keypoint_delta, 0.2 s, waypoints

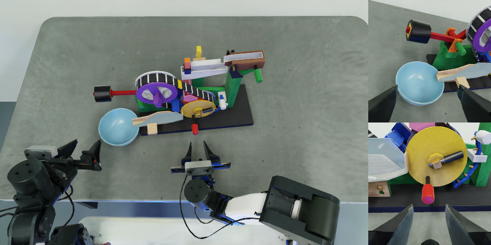R 32 768 285, -9 20 98, 100 2 8, 35. L -260 650 246, 26 44 86, 95 -29 -13, 69. Camera 851, -1 90 43, 100 1 0

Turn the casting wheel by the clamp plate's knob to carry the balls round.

R500506510493504497501502500 L499500500505499499497501501
